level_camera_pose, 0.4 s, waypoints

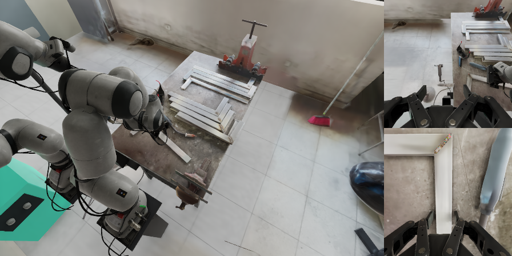R -206 956 596, 0 100 0, 70 0 72, 56. L -550 560 708, 25 86 44, 87 0 -49, 89. Camera 971, 0 83 56, 100 0 0
R449739399500600500570500572056 L363640427525586544587500451089

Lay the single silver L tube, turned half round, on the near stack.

R449739399500600500570500571054
